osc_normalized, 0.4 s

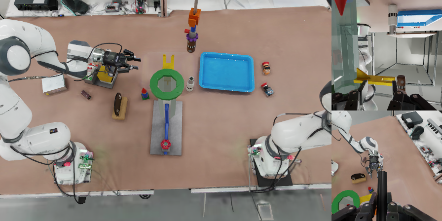R 432 -105 701, 19 56 -81, 95 -32 0, 17. L 421 154 237, -24 -97 0, 97 -24 0, 41. Camera -194 11 1120, 37 1 -93, -3 -100 -2

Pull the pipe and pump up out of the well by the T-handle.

[0.167, 0.100, -0.227, 0.000, -0.008, 0.082, 1.00, 0.000, 0.000, 0.000, 0.000, 0.000, 0.000, 0.04]
